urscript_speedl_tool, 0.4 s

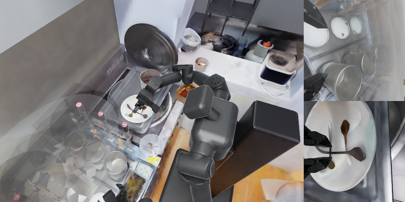R -125 1089 739, -36 91 18, -46 0 -89, 27. L -242 1056 190, -56 59 59, 73 1 68, 108. Camera 1187, 0 80 61, 100 0 0

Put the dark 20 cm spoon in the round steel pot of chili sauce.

speedl(in_tool([0.011, 0.001, 0.023, -0.01, 0.00, -0.01]), a=5) # right
rq_move(203) # right
speedl(in_tool([0.000, 0.000, 0.000, 0.00, 0.00, 0.00]), a=5) # left
rq_move(0) # left
